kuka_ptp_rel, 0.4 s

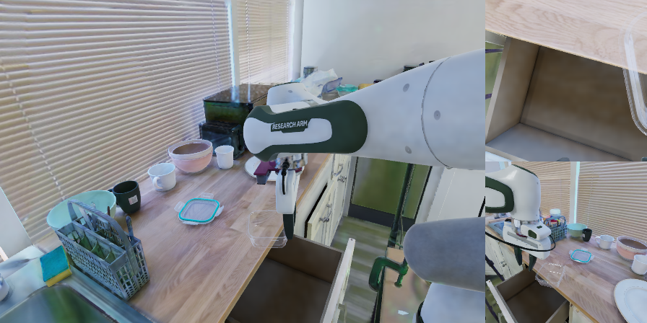R joints -68 -46 53 -146 39 101 -8, 351 -23 361, -11 15 -98, 23 -96 -17, 52. Camera 193 469 813, 44 -77 -46, -88 -47 -5

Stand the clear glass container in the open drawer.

PTP_REL {A1 -5.83, A2 8.04, A3 0.86, A4 5.93, A5 -3.54, A6 1.40, A7 -3.81}
GRIP(52.4)
